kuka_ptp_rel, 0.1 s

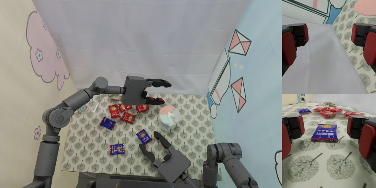R joints -42 93 84 90 -42 -113 -25, 374 -24 45, 70 68 -20, 69 -72 0, 106. L joints -20 94 -139 47 -19 36 140, 649 -111 206, 25 -87 -43, -51 26 -82, 106. Camera 37 11 1261, 49 3 -87, 6 -100 0

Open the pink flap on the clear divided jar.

R: GRIP(105.7)
L: PTP_REL {A1 -0.26, A2 -0.08, A3 -0.16, A4 1.06, A5 -0.12, A6 -0.90, A7 0.07}
